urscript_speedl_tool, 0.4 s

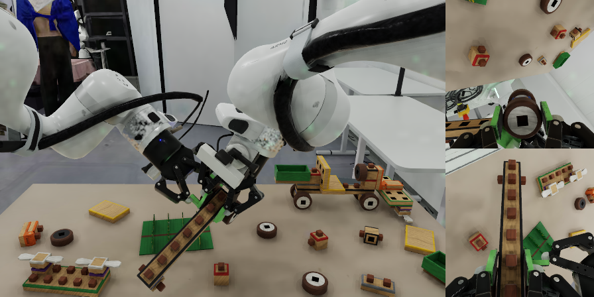R -21 351 577, -49 87 -1, -76 -42 50, 32. L -25 351 633, 72 62 -31, 65 -45 61, 51. Camera 528, 0 36 93, 100 0 0

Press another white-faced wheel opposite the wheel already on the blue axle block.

speedl(in_tool([-0.001, -0.003, 0.000, 0.00, 0.00, 0.01]), a=5) # right
rq_move(254) # right
speedl(in_tool([0.002, 0.001, -0.004, -0.01, 0.00, 0.01]), a=5) # left
rq_move(27) # left
